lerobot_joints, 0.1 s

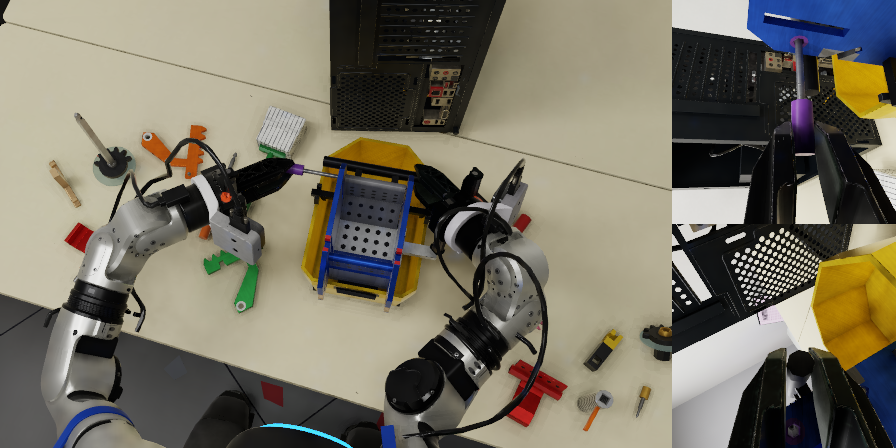R joints -70 5 -69 31 93 61 -73, 423 -27 161, 60 71 -37, -48 -5 -87, 13. L joints -34 46 -3 12 20 -37 -34, 376 126 181, 70 -69 -15, -24 -3 -97, 12. Camera 81 -28 942, 31 10 -95, 30 -96 0
{"right_j1.pos": -70.1, "right_j2.pos": 5.0, "right_j3.pos": -68.9, "right_j4.pos": 30.9, "right_j5.pos": 93.3, "right_j6.pos": 60.7, "right_j7.pos": -73.2, "right_grip.pos": 15, "left_j1.pos": -33.8, "left_j2.pos": 45.6, "left_j3.pos": -3.4, "left_j4.pos": 12.5, "left_j5.pos": 20.2, "left_j6.pos": -36.6, "left_j7.pos": -33.5, "left_grip.pos": 14}

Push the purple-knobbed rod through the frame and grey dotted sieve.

{"right_j1.pos": -70.1, "right_j2.pos": 5.0, "right_j3.pos": -68.9, "right_j4.pos": 30.9, "right_j5.pos": 93.3, "right_j6.pos": 60.7, "right_j7.pos": -73.2, "right_grip.pos": 0, "left_j1.pos": -34.1, "left_j2.pos": 44.0, "left_j3.pos": -4.5, "left_j4.pos": 9.8, "left_j5.pos": 21.7, "left_j6.pos": -33.5, "left_j7.pos": -33.5, "left_grip.pos": 0}
